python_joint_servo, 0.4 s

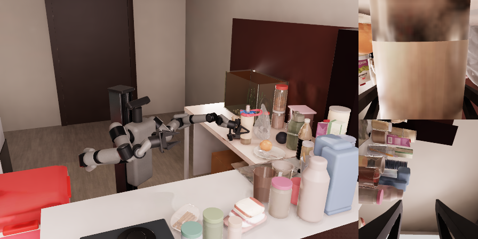R joints 38 102 82 -108 26 -42 -16, 490 -226 294, 62 78 8, -17 4 98, 39. L joints 41 83 76 -119 -77 -28 -32, 526 520 102, 88 43 -22, -44 90 1, 88. Torso joints 408. Base. Camera 1279 -1330 878, -54 77 -34, 82 58 0
right.servo_j([0.666, 1.779, 1.436, -1.879, 0.462, -0.735, -0.275])
right.gripper.move(0.039)
left.servo_j([0.721, 1.450, 1.322, -2.086, -1.350, -0.493, -0.555])
left.gripper.move(0.088)
torso.move(0.408)
base.move(0.000, 0.000, 0.000)

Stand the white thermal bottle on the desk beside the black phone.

left.servo_j([0.751, 1.317, 1.482, -2.219, -1.303, -0.612, -0.592])
left.gripper.move(0.090)
